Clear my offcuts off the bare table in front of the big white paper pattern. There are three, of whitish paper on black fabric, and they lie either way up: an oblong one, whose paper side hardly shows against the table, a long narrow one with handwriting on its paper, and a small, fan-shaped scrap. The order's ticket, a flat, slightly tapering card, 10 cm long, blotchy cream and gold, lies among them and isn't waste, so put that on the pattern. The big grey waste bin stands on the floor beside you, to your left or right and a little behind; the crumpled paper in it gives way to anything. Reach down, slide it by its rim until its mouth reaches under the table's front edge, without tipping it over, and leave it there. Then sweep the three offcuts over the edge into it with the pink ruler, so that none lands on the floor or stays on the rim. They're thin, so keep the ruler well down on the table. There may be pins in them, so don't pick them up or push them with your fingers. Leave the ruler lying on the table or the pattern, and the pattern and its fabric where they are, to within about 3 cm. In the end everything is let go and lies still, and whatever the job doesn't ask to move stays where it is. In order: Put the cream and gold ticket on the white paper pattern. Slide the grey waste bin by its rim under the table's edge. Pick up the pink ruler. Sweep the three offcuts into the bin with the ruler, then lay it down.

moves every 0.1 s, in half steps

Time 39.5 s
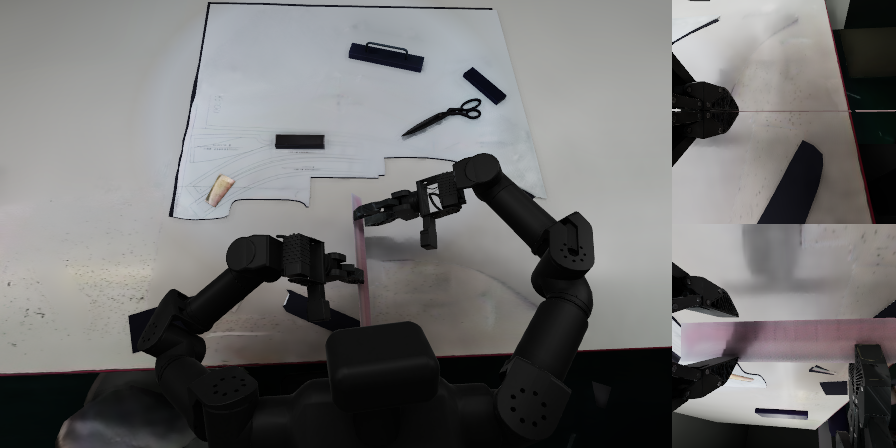C568 R513761356419558497442419498052e608700301 L515760314557582502418557497002e412734271

R500500500500500500522
R500500500500500500519
R500502500500500500508
hold
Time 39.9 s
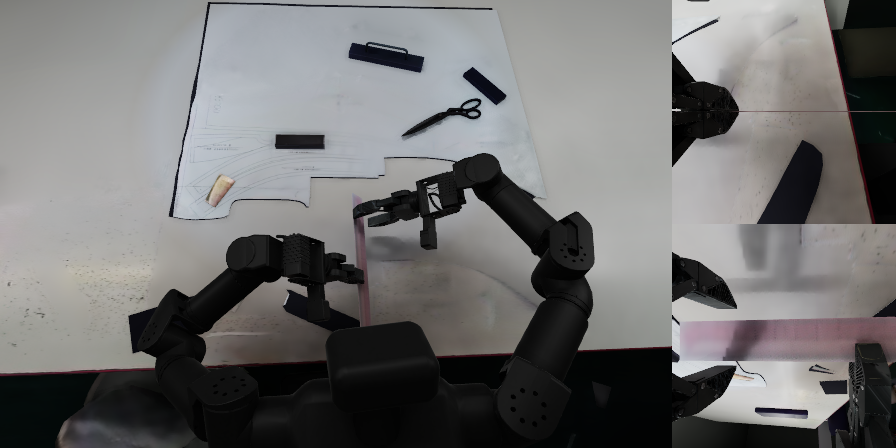C568 R513761356418558497442418498072e608700301 L515760314557582502418557498002e412734271

hold
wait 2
R515492500
R527482501
R553464504
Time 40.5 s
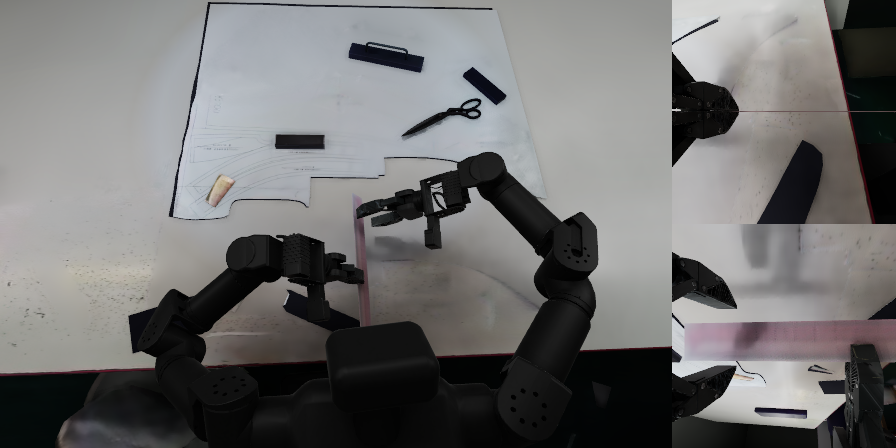C568 R517759355419558497442418498072e610698301 L515760314557582502418557497002e412734271

R571454506501500498500
R591450509503502490500 L502504501498498506499
R597450509502502486500 L504508501499496512499
R606452507500500484500 L513514499498496524499
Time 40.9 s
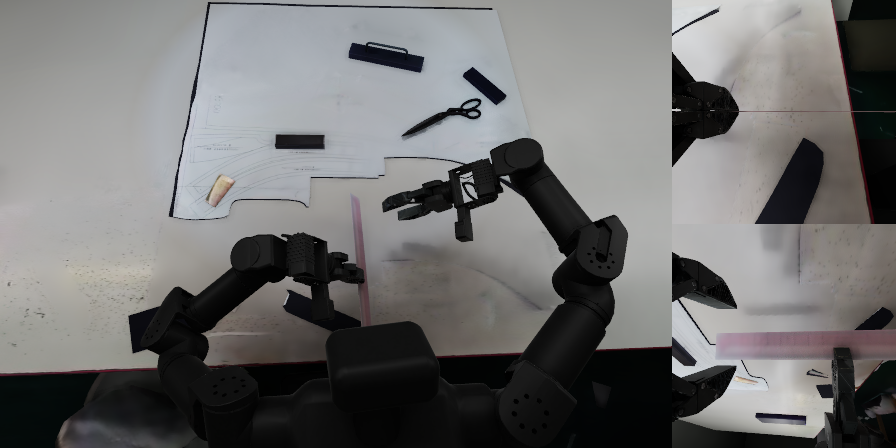C568 R535750356423564497436423497072e615691298 L515762314550586502414550494002e415734273

R610456508501500482500 L519520499496494532499
R597458509503502482500e510470492 L525522498497494536499
R585464508502502484500e505474495 L522526502496492538499e555474566
R554472506502502492500 L523526500496492538499e556462571
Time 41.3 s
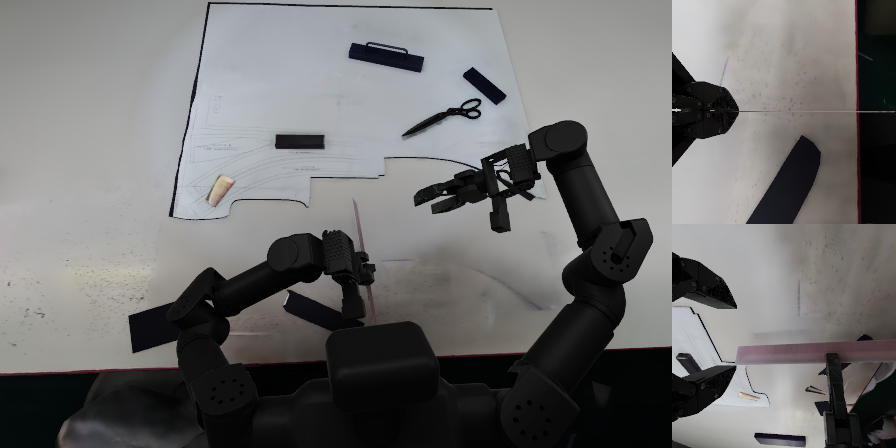C568 R553742357431572497428431497072e616686297 L519767314526597502404526487002e427733285

R535482507 L515528504497494543499
R517494498 L520526501496494540499
R506498500 L520526503494492538499e561422574
L509518506499496529499
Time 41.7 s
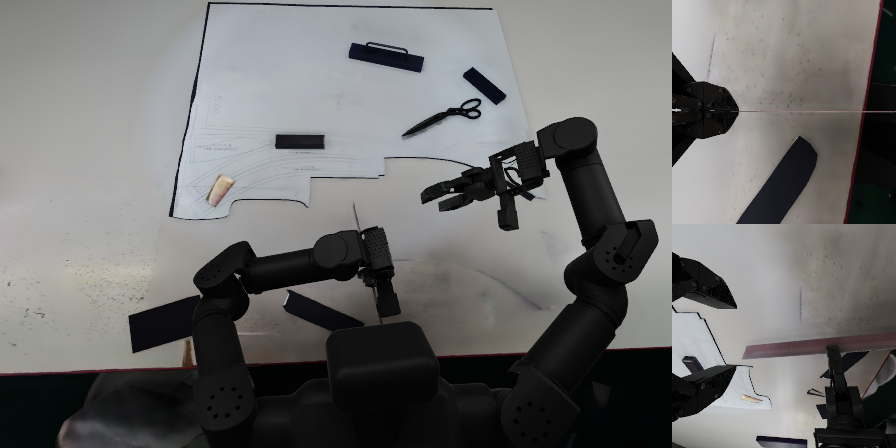C568 R556741357432573498427432497072e616684297 L523773315499600498402499481002e439723297

Re498484501 L502510509501498519499
Re498484501 L499506502499498510499e514476516
R504500499 Le504484509
R500500500
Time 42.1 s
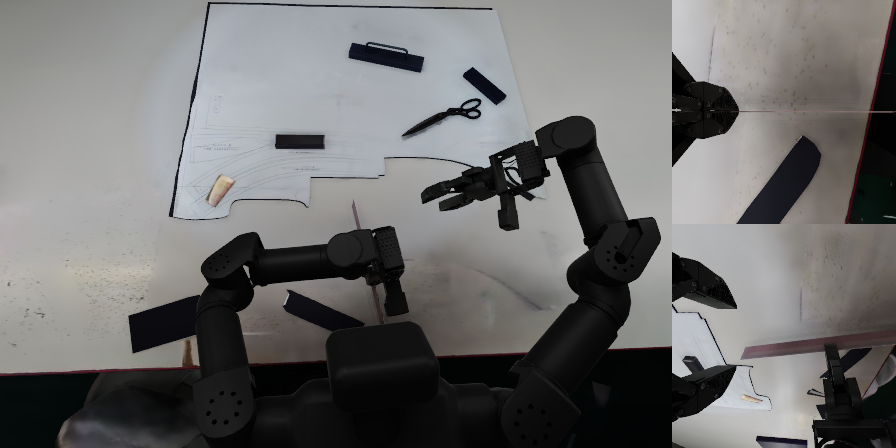C568 R556741357432573498427432497072e617683297 L523774315493600499402492480002e442718301

hold
hold
hold
hold
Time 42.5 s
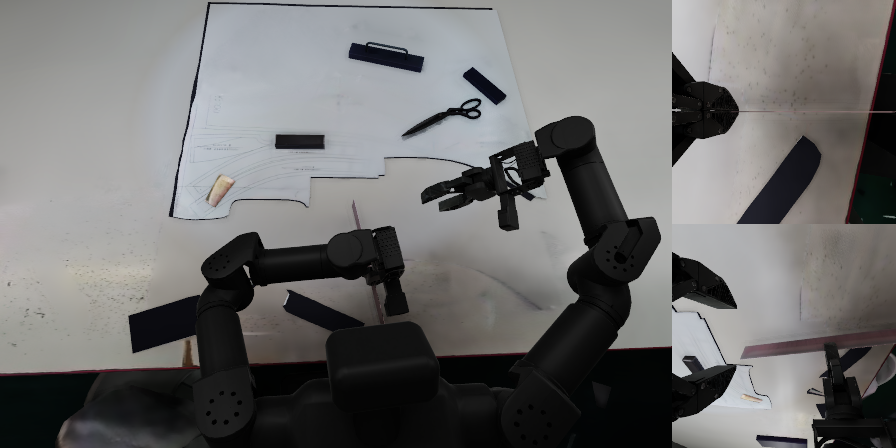C568 R556741357432573498427432497072e617682297 L523774315493600499402492480002e443718301

hold
hold
hold
L498516499
L498530499
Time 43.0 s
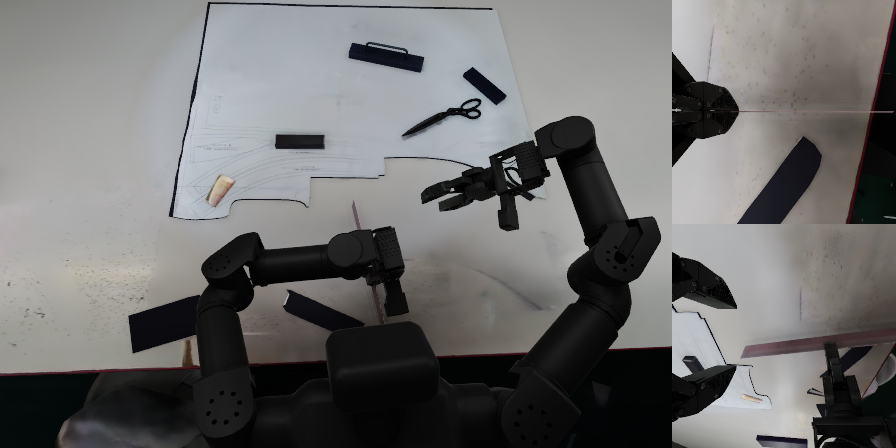C568 R556741357432573498427432497072e617682297 L523775316493600499402493480002e442718301

L499530498500500500514e494482507
L497522497500500500505e493468513
L492512506
L495514503
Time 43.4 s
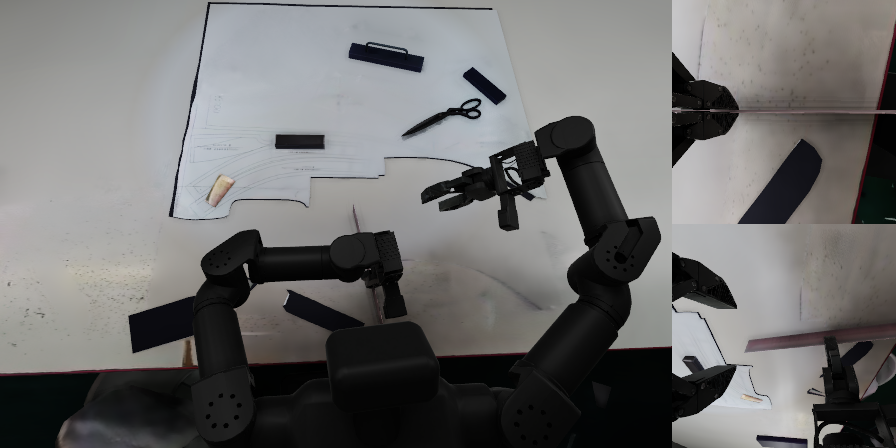C568 R556741357432573498427432497072e617682297 L523780315493600499402493480004e441715302

L487510501e489472510
L480506499500502500500e480460511
L458498503501506502500
L447500498502508501500
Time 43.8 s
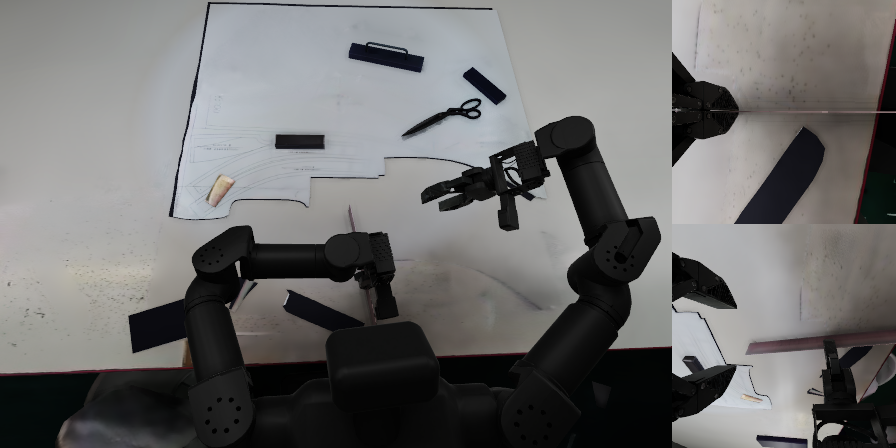C568 R556741357432573498427432497072e617682297 L517781315492600498402492483003e436710302

L426502497500508500500
L413500493500510500500e421460479
L405500493500510500500e414454473
L400498494502510501500
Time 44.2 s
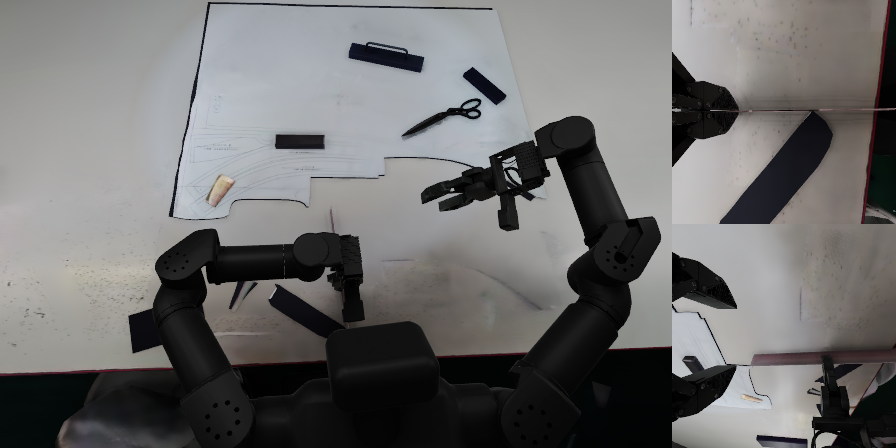C568 R556741357432573498427432497072e617682297 L499781313493600499401493490003e420704297

L399500492502508501500
L401498490502508501500
L401498490500508500500
L401500490500506500500
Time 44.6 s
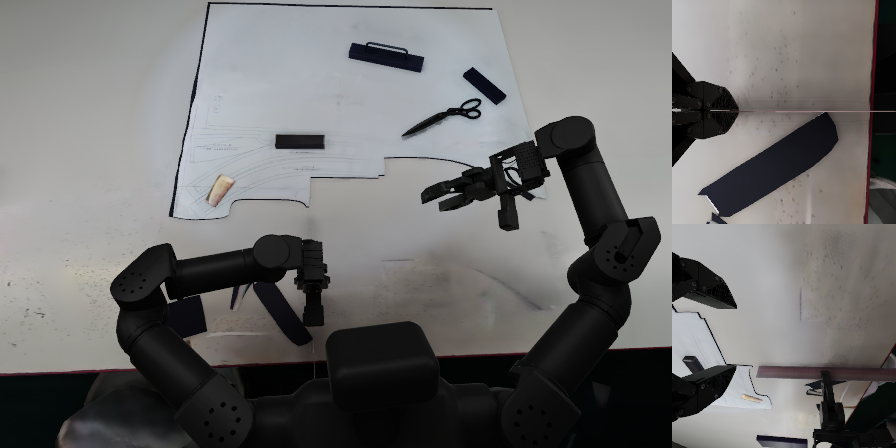C568 R556741357432573498427432497072e617682297 L479781311493600499400493496003e404699286

L399500492500504500500
L399500490500504500500
L399500490
L402500488
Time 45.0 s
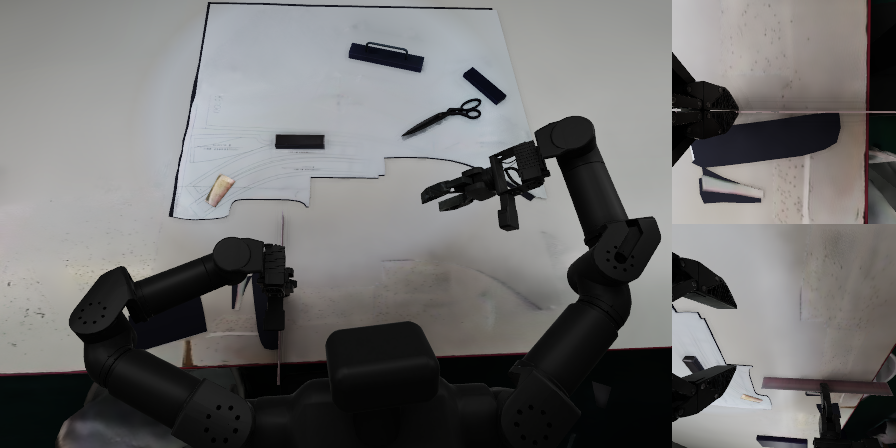C568 R556741357432573498427432497072e617682297 L458782309493600499400493499003e393696271

L402498488
L399498490
L397500489502496501500
L398500487502494501500
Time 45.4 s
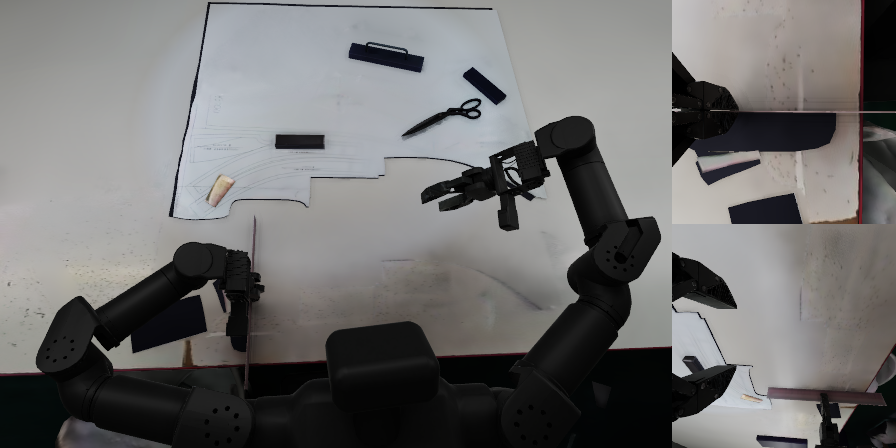C568 R556741357432573498427432497072e617682297 L438782306493600500400493498003e386692257

L400500486500490500500
L402498488500486500500
L415498492501486502500
L428498491501486502500
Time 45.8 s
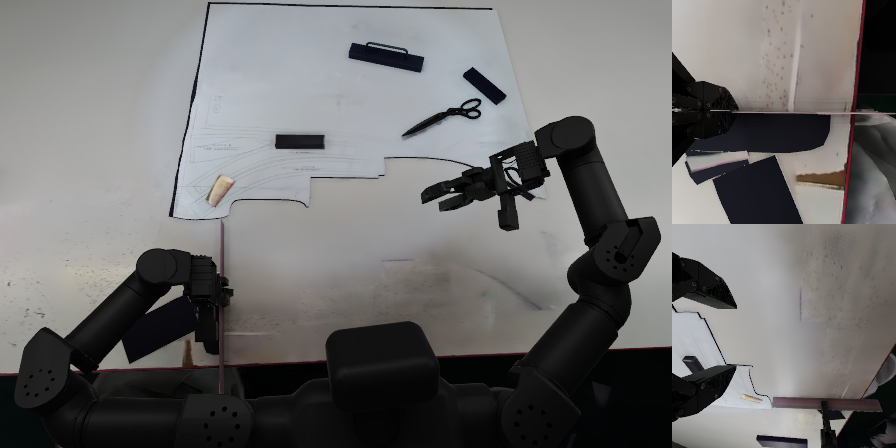C568 R556741357432573498427432497072e617682297 L420782303492600498401492489003e383690245

L452498494502490501500
L468498498502494501500
L487498501
L495498503
